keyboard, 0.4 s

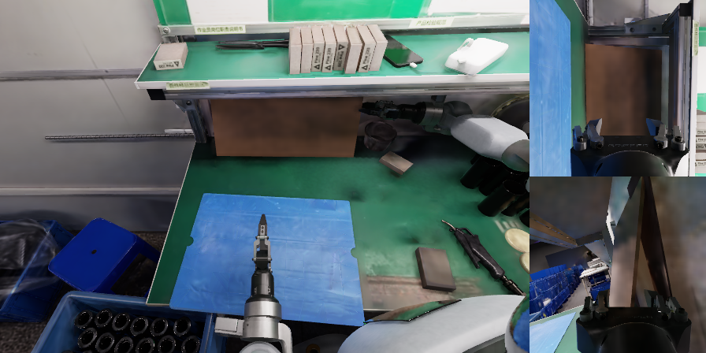R 308 528 724, -98 -3 17, 15 30 94, 54. L -22 564 307, 1 0 100, 0 -100 0, 69. Camera 707, -3 77 63, 100 3 0

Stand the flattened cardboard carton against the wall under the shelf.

R> d17 r1 s6 e1 l2 z2
